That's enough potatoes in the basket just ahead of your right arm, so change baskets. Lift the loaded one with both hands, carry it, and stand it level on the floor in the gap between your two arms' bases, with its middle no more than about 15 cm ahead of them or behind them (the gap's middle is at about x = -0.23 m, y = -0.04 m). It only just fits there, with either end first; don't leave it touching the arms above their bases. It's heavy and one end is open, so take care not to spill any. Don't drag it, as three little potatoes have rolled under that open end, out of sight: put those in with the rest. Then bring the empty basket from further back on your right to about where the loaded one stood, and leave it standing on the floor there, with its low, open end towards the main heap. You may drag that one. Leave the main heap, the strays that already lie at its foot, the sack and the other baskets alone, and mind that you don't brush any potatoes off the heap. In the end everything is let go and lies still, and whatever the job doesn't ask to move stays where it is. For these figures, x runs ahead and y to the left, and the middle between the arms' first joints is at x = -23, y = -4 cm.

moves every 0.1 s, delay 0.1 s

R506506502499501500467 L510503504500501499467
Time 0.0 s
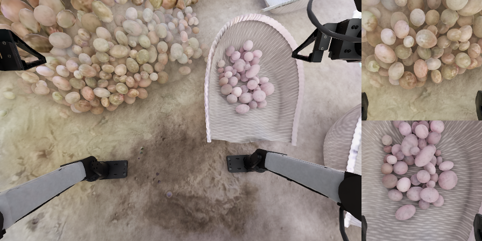C575 R586566313496587549600502504098 L408565303497586551600500507098

R512511504499501500467 L520506507501502498467
R522519507498502500482 L535510514500504497482
R526524510497502500500 L544511518501504496500
R532529514497501500500 L555511525501504495500
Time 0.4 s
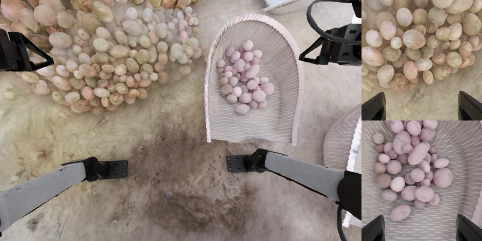C575 R591569314499588547600501500066 L416568306502587550600498501066

R536534518497501500500 L560515530500504494500
R541537519497501501500 L565517534499504494500
R544537520498500500500 L566518535499504494500
R545537520499499500500 L568517535500503493500
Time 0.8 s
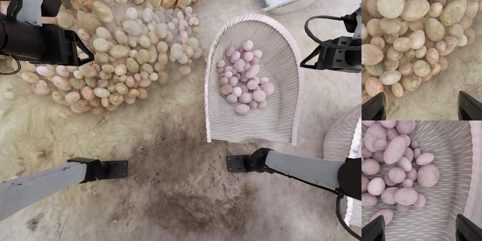C575 R604581318502591541600501494066 L438573314512587548599493489066

R546537519500499500500 L569513535502503492500
R546537518 L570509535505502492500
R546537517502498501500 L572506535506501491500
R541537515503497501500 L574506534507500490500
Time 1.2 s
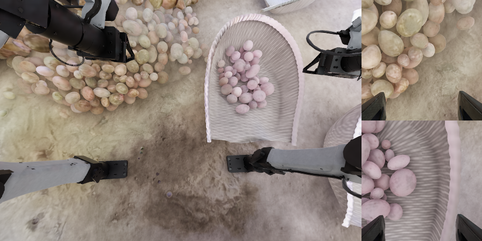C575 R621594322503592538599501490066 L461581323521588544597487480066

R536536515504497501500 L575507534508500490500
R527532513504496501500 L575508532509499489500
R520529514504496501500 L576508532510498489500
R511524512504496501500 L577508532511497488500
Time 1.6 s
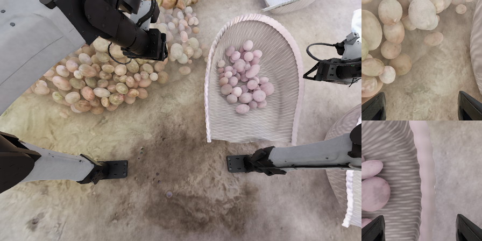C575 R633606325503592538599501489066 L485588331529584546595480475066

R505521510503496501500 L578507532512496488500
R501513507503497501500 L576509531512495487500
R500507505502498502500 L575509530513495487500
R498504503502498502500 L565509528512494488500
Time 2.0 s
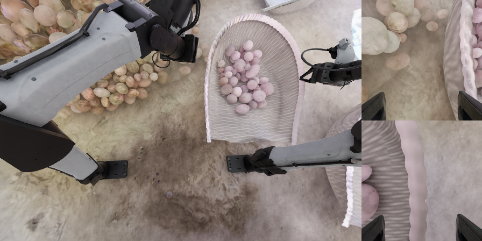C575 R636612327504591540600500490066 L510595338537577552593474473066

R497503502501498503500 L556508527511494489500
R496504501501498503500 L540506524509494491500
R496504500500498503500 L528505521508495493500
R497504500500499503500 L515499516506496495500
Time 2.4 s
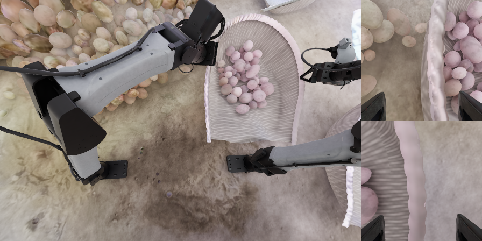C575 R636612328504591542600500491066 L526602343541570558591469473066

R497503500 L509495512505497496500
R498502499 L506492508504497497500
R498501499 L505492507503498498500
L504494506502498498500
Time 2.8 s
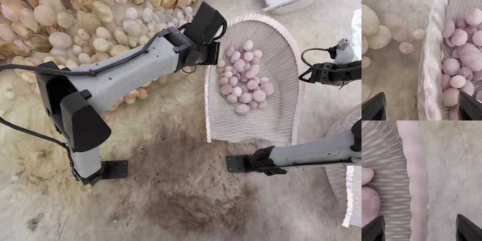C575 R636612328502591542600502492066 L528603345541568561591468474066

L504495505
L503499503
L502502502
L501502501
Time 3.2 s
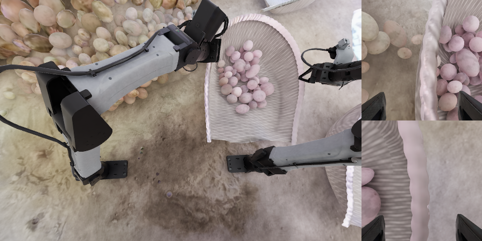C575 R636613328501591542600502492066 L529601347542566562591467474066

L501500500
hold
hold
hold
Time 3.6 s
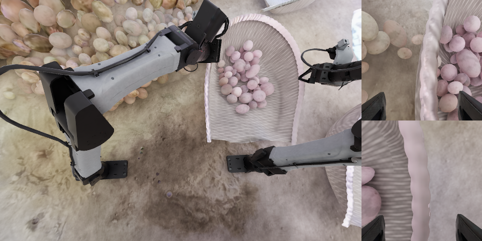C575 R635613328501591542600503492066 L529601347541566562591467475066

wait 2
R501510505 L507507506
R501521510 L514514513
R503534517 L520524521
R504540522 L520535523
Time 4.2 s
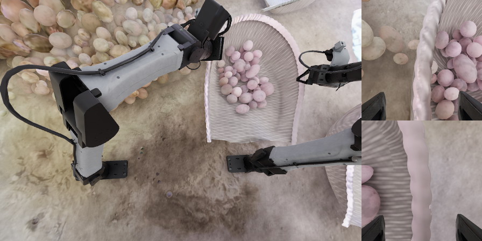C575 R635617328500591540600504492066 L533602350543564564590466474066

R505534524502500498479 L515534520498500503478
R507525523503500496479 L509528516498500503478
R508510518504501496460 L502515508498500503460
R508502513503501496460 L498505504499500502460
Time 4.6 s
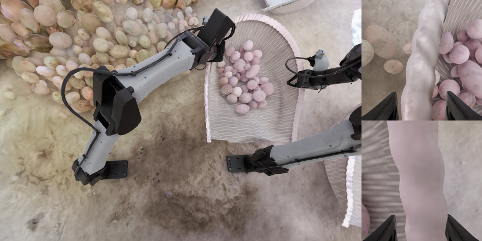C575 R634628332498592539600506493038 L539611357542565563590466474038

R506499508502501496470 L496507500498501502469
R503498508502501498483 L498506500499501501480
R503498508502501498483 L498506500498501501480
R503499508502500497483 L498506500498501501480
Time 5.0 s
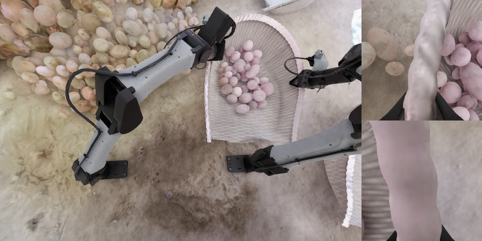C575 R635629333499592540600505492019 L539611357541565564591467475021

R503498508502500497490 L499506500
R503498508502501498490 L500506498
R503492509502501498490 L500499499
R503486510502501498490 L500492502
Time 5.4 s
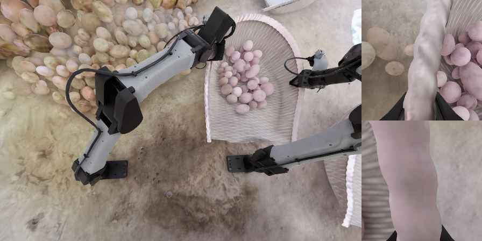C575 R635629333499592540600505492019 L539611357542566563591467475021

R503479512502501498490 L500484503
R503471514502501498490 L499477506
R503468514503501497490 L498473506
R502465515504501497490 L498470506504499500490
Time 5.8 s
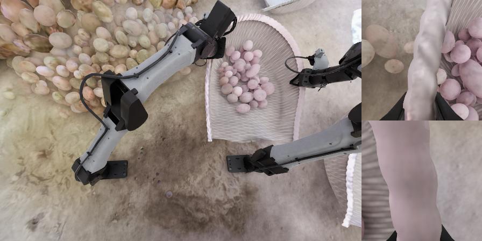C575 R636628333498593537600505492019 L539610358541569559591467475021

R502466514506501497490 L497471505505499499490
R503467514506500497490 L496472505506499499490
R502468513507500497490 L497471505507499499490
R502468513507501497490 L497471505507499499490
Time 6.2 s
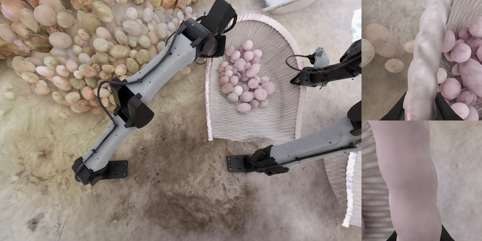C575 R635628333498594535600505492019 L539610358541571557591466476021

R503468514508501497490 L497470506508498499490
R503468515508501497490 L497470507508498499490
R503469514509501497490 L498470507508498499490
R503471513509501498490 L499469507508498498490
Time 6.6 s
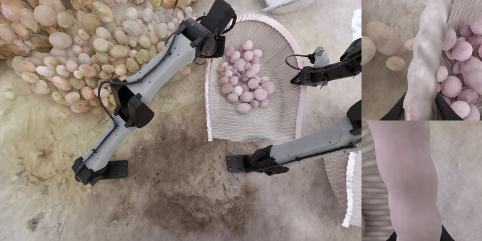C575 R635627333499594533600504492019 L538611358541572556591467476021

R503474513509501498490 L500469506508498498490
R504474512509501499490 L501470506508498498490
R505476511509501499490 L502471506508498497490
R505478510509501499490 L503473506507499497490
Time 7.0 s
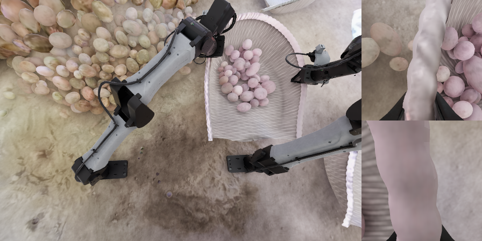C575 R635625334500594533600503493019 L537610358540572557592469475021

R504482507508502499490 L503476505506499497490
R503484506507502499490 L503479504504499496490
R502487506506501500490 L502481503503499496490
R501491505505501500490 L501483501502499497490
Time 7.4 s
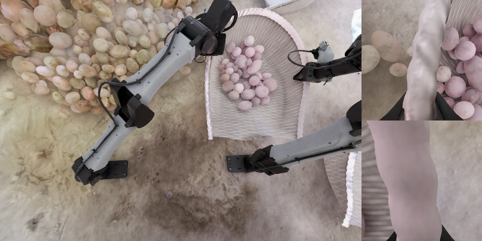C575 R636622335501593536600502493019 L538608360540569560592469474021

R500495505504500501490 L500486500501498498490
R498497504503500501490 L499488499
R498498504503500501490 L499489499
R499499503 L499492499
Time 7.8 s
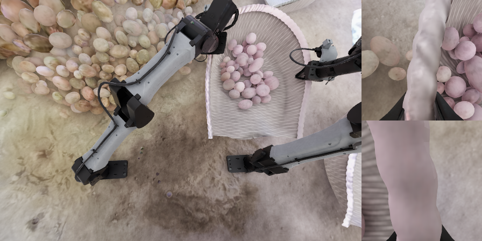C575 R636621336502592539600501492019 L538606360541568562591470473021

L500495499
R500502501 L500497499498499498490
R500504500 L501499499498499498490
R500504499 L501500500497499498490
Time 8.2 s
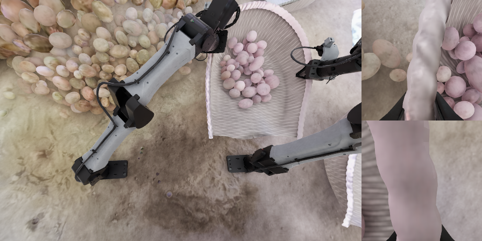C575 R636620337501591541600502493019 L538604360540567563592470473021

R500504499 L501500500498499498490
R500504499 L501500500498500498490
R499504499
R499504498
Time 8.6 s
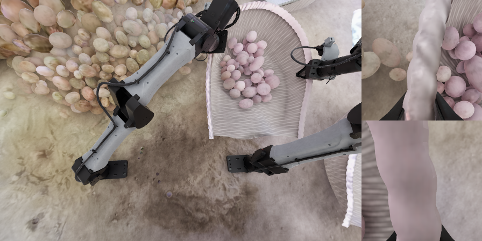C575 R636620337501591541600502493019 L538604360540567563592470474021

R499504498
R499504497
R499504497
R499504498
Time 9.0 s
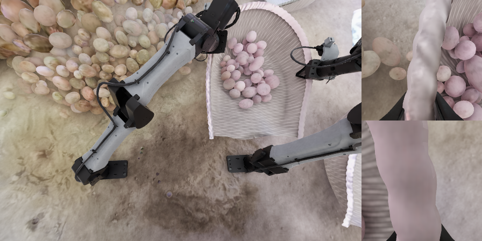C575 R636620337501591541600502493019 L538605359540568562592470474021

R498499498 L500495499
R497495498 L499491499
R495490497 L497487497
R494486496499500501490 L495483495
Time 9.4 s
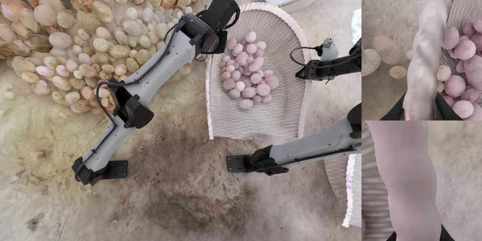C575 R636620337501591541600502493019 L538605359540568562592470475021

R490480495 L491477494501500498490
R487476496 L489473493
R484470497498499500490 L484468494
R482464499 L482464495503499498490
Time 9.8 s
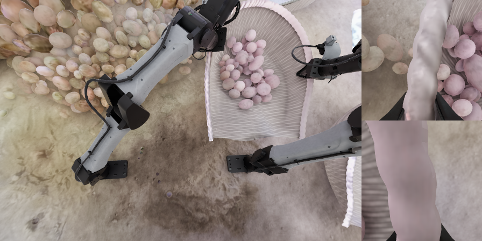C575 R632616336500591541600503494019 L534601356539570560592469476021

R481456502 L481458500504500497490
R480453503500500499490 L480456502505500497490
R474454502 L474456503504500498490
R468457501496500500490 L468458502
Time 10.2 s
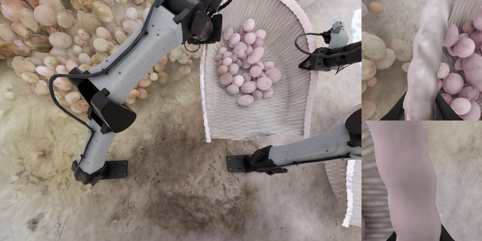C575 R626605339499590544600502497019 L527589355538568562592468479021

R462461502495500500490 L462462505501500499490
R459463504494501500490 L459463507
R457467506495501500490 L457468511
R457470508496502499490 L456471513502502499490
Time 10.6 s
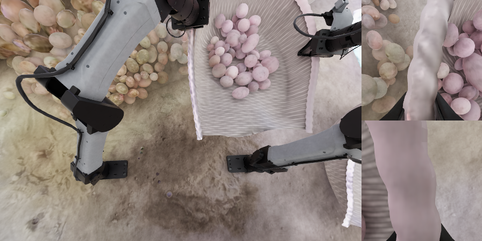C575 R613593342498590543600502500019 L514578356536569563593468482021

R456479508496502499490 L455478514503502499490
R456486508495502498490 L455487515502502499490
R460493504495502497490 L459495512502502499490
R465497501496503496490 L464500511502503498490
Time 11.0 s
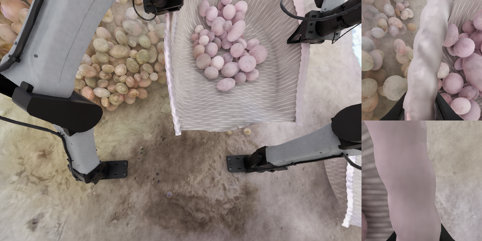C575 R595585346495590543600504502019 L496569358535569564593468484021

R473500495497503495490 L471504506503503498490
R478500489498504494490 L476505502504504497490
R482499478499504494490 L480504492505505497490
R485498470500504493490 L482502485505505497490
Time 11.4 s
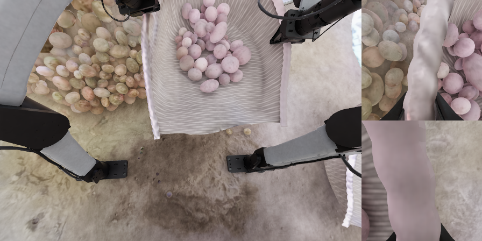C575 R580585343492592539600507503019 L481570354534571562594468486021

R488498464501504492490 L484501477505504497490
R489500463501503491490 L485502473505504498490
R492504463501503491490 L487506471505503498490
R494508464501502491490 L488510471505503498490
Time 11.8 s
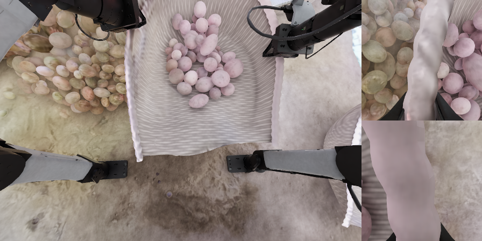C575 R571584328492592538600508503019 L472570340535570562593467486021

R497513465501502491490 L491515472504503498490
R499516468501502490490 L493517473503502498490
R501517473501501489490 L495518477503502498490
R504517479501501488490 L497518481503501498490
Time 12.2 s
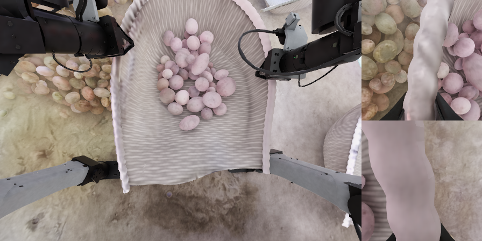C575 R564587311489592537599510503019 L465573322535569563593466486021

R506517485502501487490 L499518487503501499490
R508518489502501486490 L500518491
R510518494502501485490 L502517496502501499490
R511517499502501485490 L503516500
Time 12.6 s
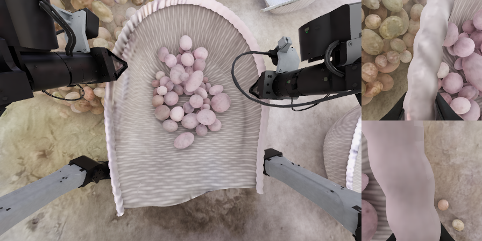C575 R559590299487592537599513504019 L461577310535569563593465486021

R514515505502501484490 L505513506
R516512509502501483490 L506510510
R517511513503501483490 L507508513
R518510514503501483490 L508507514502501500490
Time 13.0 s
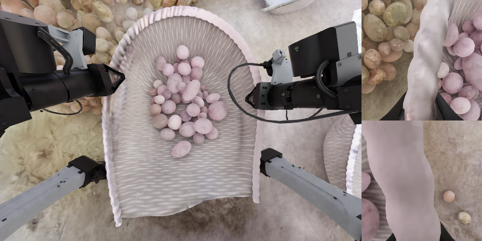C575 R557593294485592536599514505019 L458580304535569563593465487021

R518511513502501483490 L508507514
R518511513502501482490 L508507514
R519510515502501482490 L509507516
R520510517502501482490 L510506518
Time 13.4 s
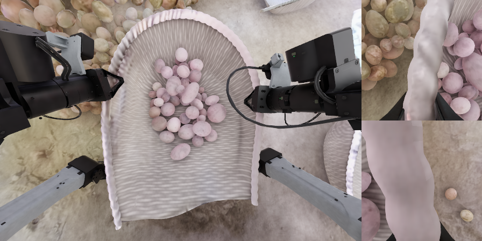C575 R556594292485592536599515505019 L457581301535569564593465487021

R521509518502501482490 L510505521
R521509519502501482490 L510505521
R521509519502501482490 L511505521
R521509519502501482490 L511505521
R519509518502501483490 L510504520
R518508517502500483490 L509503517
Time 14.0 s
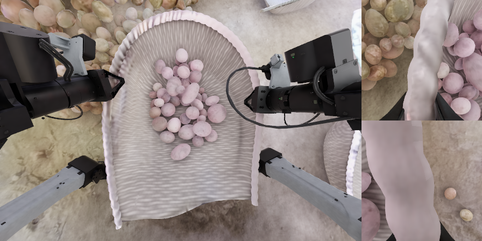C575 R557594292486593535599514504019 L458582302535569563593465487021

R517506516503500484490 L507500515
R517506516503500484490 L507499514
R517505514503500485490 L507498513
R517504511503500485490 L506496511
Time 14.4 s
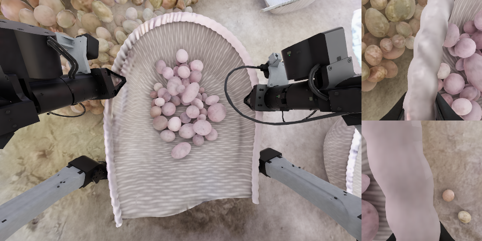C575 R557595294487593535599512504019 L458583304534570563593465488021

R517504510503500486490 L506496510
R517504509503500486490 L506497510
R517504509503500486490 L506496510
R517504508502500486490 L505496509
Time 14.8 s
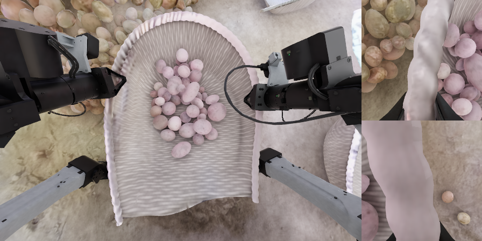C575 R557595294488593536599511503019 L458583304534570563593465488021

R516505507501500487490 L505496508
R515505506501499487490 L505496507
R515505506501499487490 L505496507
R515504506501500487490 L505496507
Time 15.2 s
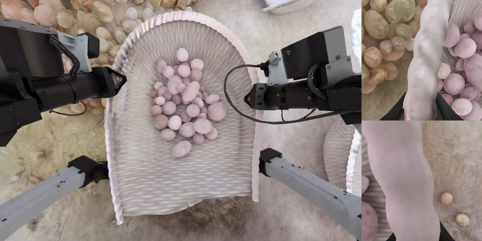C575 R558595295489592536599511503019 L458584305534570563593465488021

R515504506501500487490 L505496507
R515504506501499487490 L505496507
R515504505501499487490 L505496507
R515504505501499487490 L505496507
R515504505501500487490 L505495507
R516504505501500487490 L505495507
R515503505501500488490 L505495506
R514502504502499488490 L504493506503502499490
R514502503502499489490 L504493506503502499490
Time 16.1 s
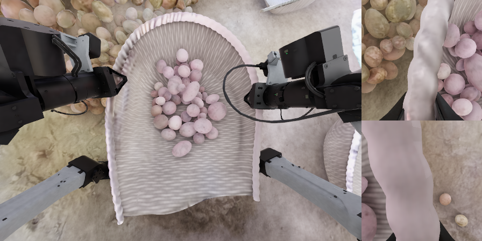C575 R558595295490593536599510503019 L458584305534570563593465489021

R514502503502499489490 L504493506503502500490
R514502503501500489490 L504493505503502500490
R513502502501500490490 L504492504503502500490
R512502501500500491490 L503492503504501500490
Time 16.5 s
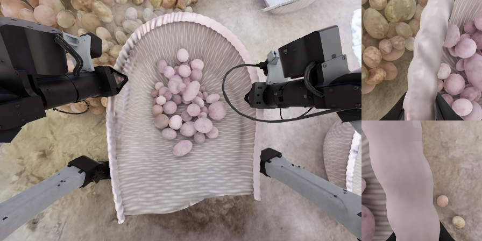C575 R559595296493592537600507503019 L459585306534571562593465489021

R511501499500500493490 L502490503504502500490
R510501498500500494490 L502490503504502500490
R509501498500500495490 L502491502504502500490
R509501497499501496490 L502492502504502500490
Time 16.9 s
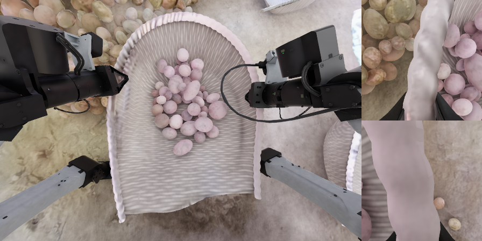C575 R559595297495592538600504504019 L459585306534571562593465489021

R508502496499501496490 L501493501503501499490
R506502496498501497490 L501494501503501499490
R505502496 L500494501
R506502496498502498490 L500494501
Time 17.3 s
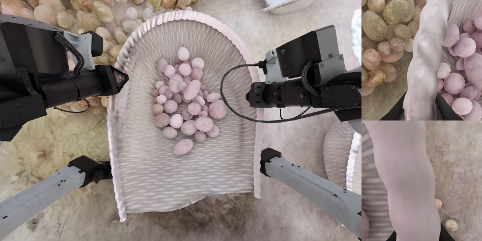C575 R560595297496592539600502505019 L459584306534570563593465488021

R505502496 L500495501
R504502496 L500495501
R503501496 L500495501
R503501497 L500495501
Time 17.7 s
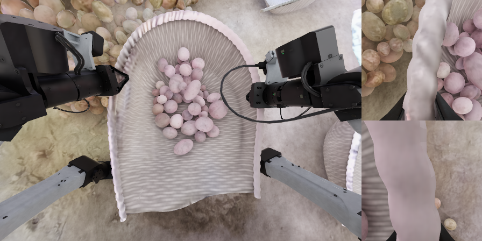C575 R560596297497592538600501506019 L460584306535570562593466487021

R502501498 L500495501
R502500499 L500495501
L500496501
L500496501
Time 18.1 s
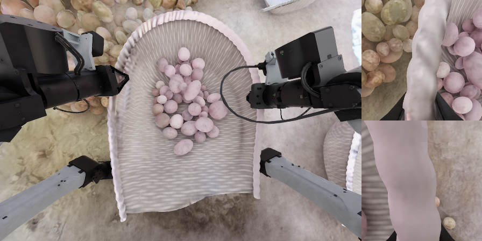C575 R560596296498593538600500506019 L460584306535570562593466486021

L500497502
L501497502
L501497502
R501502496 L499499499
R500504493 L498501496
R499506491 L498502493
R499509489 L498505492
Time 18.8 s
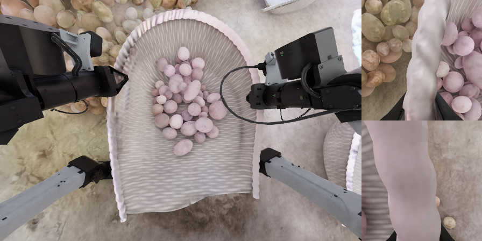C575 R560595296498592538600500506019 L460583305536569563593466485021

R498515485498501501490 L497511490499498500490
R497518482497502501490 L496516488
R495521479497502501490 L494519484498498501490
R494522477 L492521482498497501490
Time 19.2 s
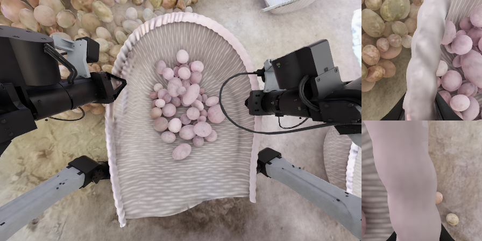C575 R559598292497592539600501506019 L459583301536568563593466483020

R493524475 L491522480498497501490
R494525474498502501490 L491523480498497501490
R494525474498502501490 L491525480498497501490
R494525474497502501490 L491525481498496502490
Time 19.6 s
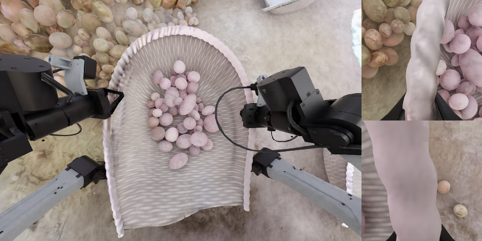C575 R556603284496592539600502507019 L456586292537568563592466482020

R495524476497503501490 L491525484497495502490
R495523478496503501490 L491525487497495503490
R496522479496503500490 L491525489497495503490
R496522480496503500490 L491526489497494503490
